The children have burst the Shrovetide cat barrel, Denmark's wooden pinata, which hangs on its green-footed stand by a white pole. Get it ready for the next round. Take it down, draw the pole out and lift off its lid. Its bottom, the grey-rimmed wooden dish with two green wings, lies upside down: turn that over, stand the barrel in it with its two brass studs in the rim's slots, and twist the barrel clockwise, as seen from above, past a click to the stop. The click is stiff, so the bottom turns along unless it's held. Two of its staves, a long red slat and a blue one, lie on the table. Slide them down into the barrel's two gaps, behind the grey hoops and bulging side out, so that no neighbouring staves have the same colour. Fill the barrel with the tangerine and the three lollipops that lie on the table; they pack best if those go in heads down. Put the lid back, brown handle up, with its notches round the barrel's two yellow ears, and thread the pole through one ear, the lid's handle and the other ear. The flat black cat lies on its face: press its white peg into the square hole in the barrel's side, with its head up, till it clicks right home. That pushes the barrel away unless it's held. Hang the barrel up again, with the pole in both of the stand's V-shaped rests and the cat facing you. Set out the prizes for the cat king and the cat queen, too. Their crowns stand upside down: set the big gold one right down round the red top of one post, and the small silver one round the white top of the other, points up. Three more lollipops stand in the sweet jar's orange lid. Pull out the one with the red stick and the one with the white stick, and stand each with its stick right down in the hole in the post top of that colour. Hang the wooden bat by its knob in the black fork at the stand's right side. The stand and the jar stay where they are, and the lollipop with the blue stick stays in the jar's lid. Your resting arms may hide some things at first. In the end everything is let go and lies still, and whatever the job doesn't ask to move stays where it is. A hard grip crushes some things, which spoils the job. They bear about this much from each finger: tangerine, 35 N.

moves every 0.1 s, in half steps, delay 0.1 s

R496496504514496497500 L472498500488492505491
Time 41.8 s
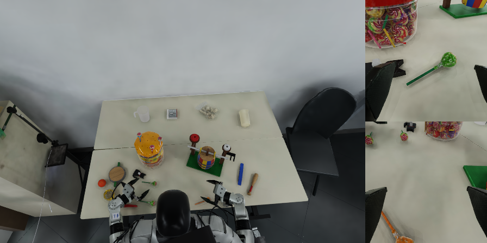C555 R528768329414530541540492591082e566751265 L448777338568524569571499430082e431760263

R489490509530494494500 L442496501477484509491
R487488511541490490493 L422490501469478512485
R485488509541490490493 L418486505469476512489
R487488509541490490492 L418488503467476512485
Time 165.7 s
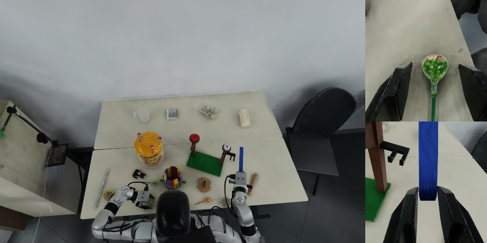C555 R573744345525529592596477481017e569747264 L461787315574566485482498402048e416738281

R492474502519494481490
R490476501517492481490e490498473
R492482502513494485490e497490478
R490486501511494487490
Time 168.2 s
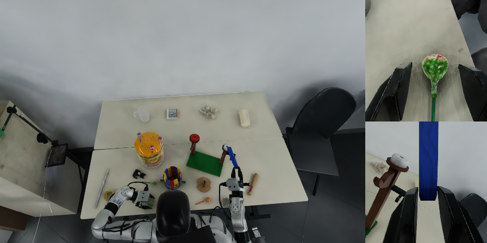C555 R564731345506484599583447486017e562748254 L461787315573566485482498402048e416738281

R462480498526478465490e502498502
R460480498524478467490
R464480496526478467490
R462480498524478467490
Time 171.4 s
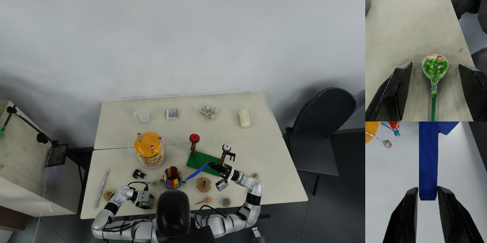C555 R528715342409477534501416446017e572741292 L461787315573566485482498402048e416738281

R500486498
R502488498
R502490498
R502492498
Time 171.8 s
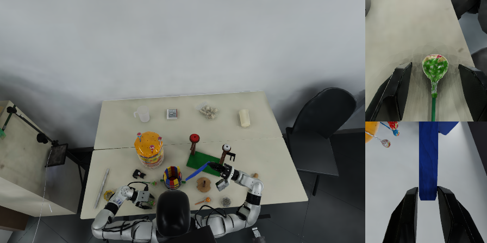C555 R528714342409476533502416446017e572741292 L461787315573566485482498402048e416738281

R500494498
hold
hold
hold
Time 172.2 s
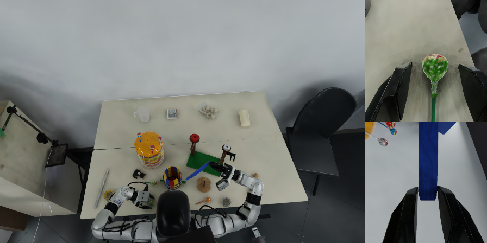C555 R529713342409475533503416445017e572740292 L461787315573566485482498402048e416738281

hold
R486500497507498486490
R472500496516494475490
R460508498520496463490
R458520502520498459490
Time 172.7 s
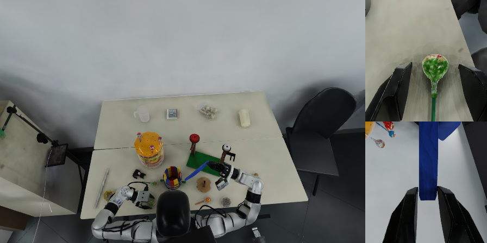C555 R525711341406481528497422437017e572738295 L461787315573566485482498402048e416738281

R458524502521500457490
R458526504521502457490e508468504
R458528504519506455490e510464497
R456526503521506457490
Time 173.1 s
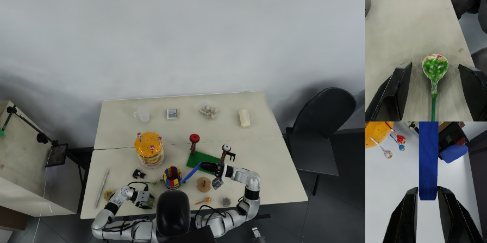C555 R517714340404503527478435428017e572734298 L461787315573566485482498402048e416738281

R456522503522506461490
R458524506522506459490
R459524508522508459490
R461524508522508459490
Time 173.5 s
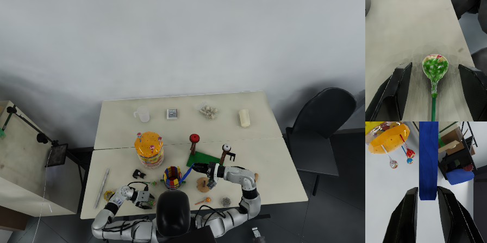C555 R509716340407521530464454419017e573727299 L461787315573566485482498402048e416738281

R461524508522508461490
R460522506520506461490
R474518504511504477490
R480518507509506479490
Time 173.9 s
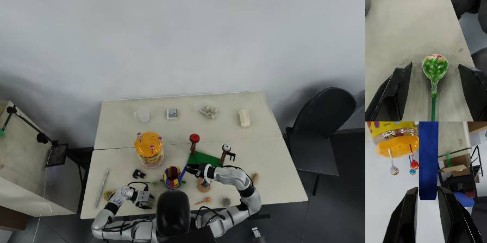C555 R502718339414537536454476415017e572720302 L461787315573566485482498402048e416738281

R481518509509506479490
R478514507511504477490
R487516509505506486490
R491516510503506488490
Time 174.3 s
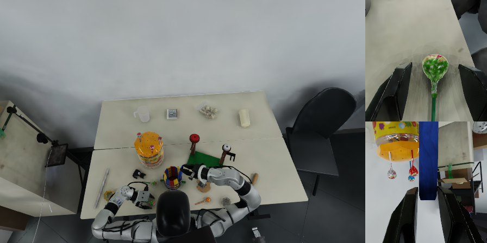C555 R499720339419544539451487414017e570716304 L461787315573566485482498402048e416738281

R490510507505504488490
R486506507509504486490
R488510507507504486490
R488512507507504484490
